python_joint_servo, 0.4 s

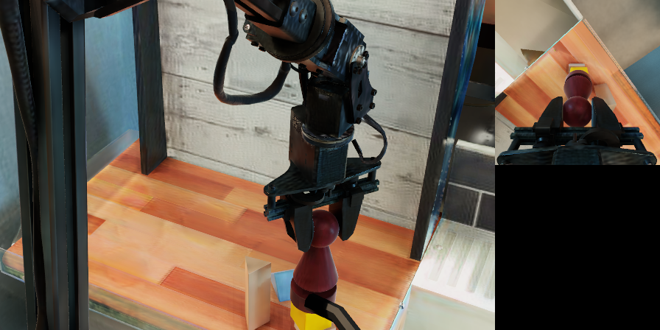R joints -2 10 27 3 51 -57, 293 -5 126, 2 2 -100, -80 60 0, 31. Camera -142 -185 513, 71 41 -57, 50 -87 0
arm.servo_j([-0.029, 0.172, 0.466, 0.058, 0.893, -0.992])
arm.gripper.move(0.031)

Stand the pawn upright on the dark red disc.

arm.servo_j([-0.036, 0.203, 0.466, 0.062, 0.878, -0.993])
arm.gripper.move(0.000)
